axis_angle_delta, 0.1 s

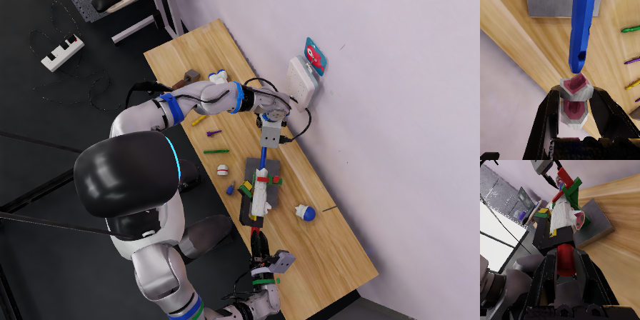R 213 -119 111, 18 96 -22, 66 -29 -69, 19. L 335 172 108, -6 7 -100, -92 39 9, 32. Camera 148 -161 1067, 8 26 -96, 95 -30 0

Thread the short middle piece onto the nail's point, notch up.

right rotation: 0.22 -0.89 -0.41 0.1; gripper: 0.0
left position: 0.0 -0.2 -0.1; rotation: -0.46 -0.49 -0.74 1.3; gripper: 0.0
